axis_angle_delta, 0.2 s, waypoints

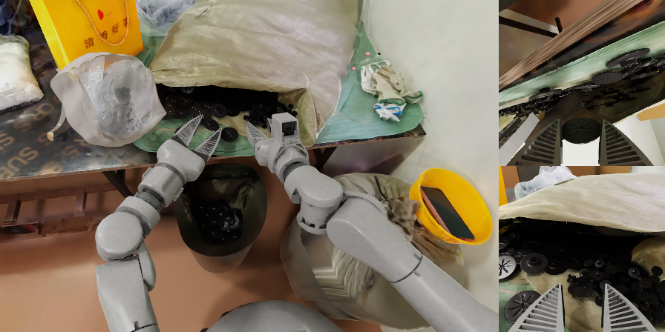R 768 31 46, 87 14 -47, 16 -99 0, 49. L 748 170 69, 86 -47 -19, 51 81 29, 47. Camera 340 158 601, 47 -14 -87, -10 -99 10

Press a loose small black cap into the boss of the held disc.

right position: 0.4 0.1 0.0; rotation: -0.41 -0.82 0.39 0.2; gripper: 5.1
left position: 0.0 -0.1 0.1; gripper: 3.4
